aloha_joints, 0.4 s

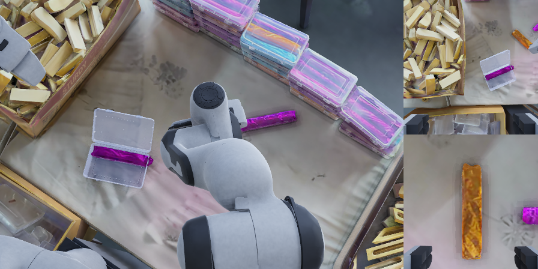R joints 35 52 4 -101 -8 152 45, 487 173 100, 0 -2 -100, 72 -70 1, 77. L joints 13 -25 30 -141 13 119 80, 299 529 481, 1 0 -100, -2 -100 0, 78. Camera 168 -11 1355, 23 15 -96, 54 -84 0
[0.235, -0.441, 0.516, -2.467, 0.234, 2.074, 1.403, 1.00, 0.614, 0.907, 0.075, -1.768, -0.144, 2.658, 0.779, 0.99]

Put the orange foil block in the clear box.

[0.235, -0.441, 0.516, -2.467, 0.234, 2.074, 1.403, 1.00, 0.610, 0.924, 0.079, -1.750, -0.143, 2.662, 0.777, 0.99]
